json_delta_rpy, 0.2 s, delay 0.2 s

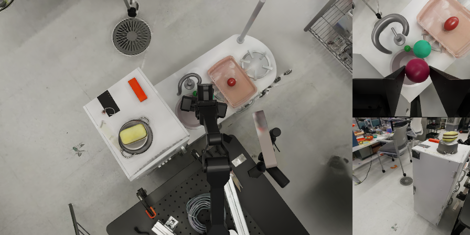R 438 -267 -244, 28 -20 -94, -70 -72 -5, 47. Camera 280 -25 1146, 12 -8 -99, -56 -83 0

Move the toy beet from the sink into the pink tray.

{"arm": {"position": {"x": 0.2, "y": 0.3, "z": -0.1}, "rotation": {"roll": -0.2, "pitch": -0.1, "yaw": -0.1}, "grip": 0.50}}
